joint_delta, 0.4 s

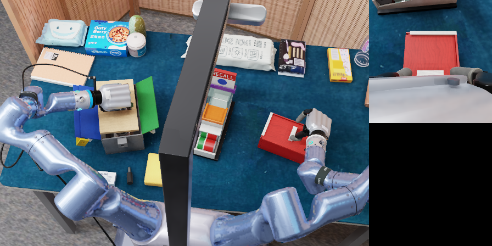R joints 28 -67 24 -113 -25 62 -25, 427 -310 125, 18 61 -77, 96 -27 1, 54, tips -23 70 136, -29 141 136, -29 83 76, -47 87 73, -63 88 64. L joints -42 -58 -4 -70 136 60 -6, 414 291 149, 10 13 -99, 30 -95 -10, 13, tips 32 91 130, 37 124 129, 36 85 76, 53 87 71, 71 91 66. Camera -339 -48 1463, 48 7 -87, 15 -99 0

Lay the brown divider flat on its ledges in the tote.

R500500500500500500500506t500500500i500500500m500500500r500500500l500500500 L505475500520499504506487i500500500
